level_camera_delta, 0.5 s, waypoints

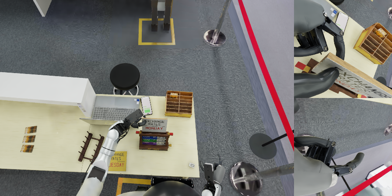R 383 1215 225, -25 35 90, 95 -7 29, 98, tips 83 36 134, 81 157 142, 46 91 76, 21 106 83, 1 113 79. L -10 1058 419, 90 41 -17, -4 -29 -96, 6, tips 58 -115 86, 55 -127 120, 32 -104 59, 13 -114 66, -8 -116 61. Camera 1385, 0 88 47, 100 0 0

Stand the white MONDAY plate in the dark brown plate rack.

L394455461521506520494t500500500
